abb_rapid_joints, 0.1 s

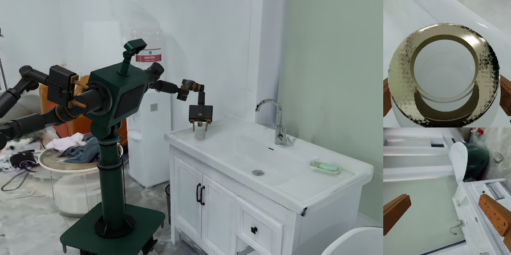R joints 141 4 145 146 99 -92 -29, 261 -503 452, 96 0 -28, -28 2 -96, 72. L joints 19 31 -33 -124 -85 54 18, 444 297 67, 21 -68 -71, -95 -31 1, 65. Base. Camera 1135 -1617 819, -34 88 -34, 93 36 0
T_ROB_R: MoveAbsJ [140.8,4.4,144.8,146.3,98.7,-92.4,-28.7], vmax, fine, tool0;
T_ROB_R: g_MoveTo 71.9;
T_ROB_L: MoveAbsJ [19.3,30.6,-33.5,-124.0,-84.6,54.3,18.3], vmax, fine, tool0;
T_ROB_L: g_MoveTo 65.3;
Set_base [0.0,0.0,0.0];

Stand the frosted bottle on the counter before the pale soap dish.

T_ROB_L: MoveAbsJ [18.2,30.1,-34.5,-122.7,-87.1,55.5,20.0], vmax, fine, tool0;
T_ROB_L: g_MoveTo 59.1;
